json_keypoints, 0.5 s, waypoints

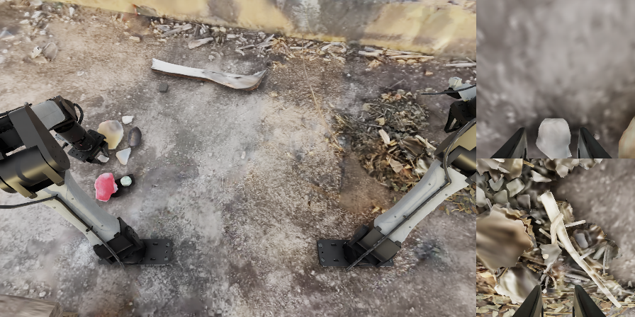R 331 -613 142, 1 -2 -100, 15 -99 2, 22. L 302 489 17, -2 -1 -100, 90 -43 -2, 36. Camera -70 0 733, 46 2 -89, 1 -100 -2
{"right": {"points": [330.4, -610.4, 261.5, 328.0, -592.4, 141.0, 334.2, -634.2, 142.0]}, "left": {"points": [304.6, 490.1, 136.5, 327.0, 477.5, 16.1, 276.9, 501.4, 17.1]}}

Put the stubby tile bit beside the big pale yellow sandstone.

{"right": {"points": [330.4, -610.4, 261.3, 327.9, -592.4, 140.8, 334.2, -634.1, 141.8]}, "left": {"points": [304.1, 453.2, 238.5, 327.1, 439.0, 118.2, 279.0, 467.7, 118.7]}}
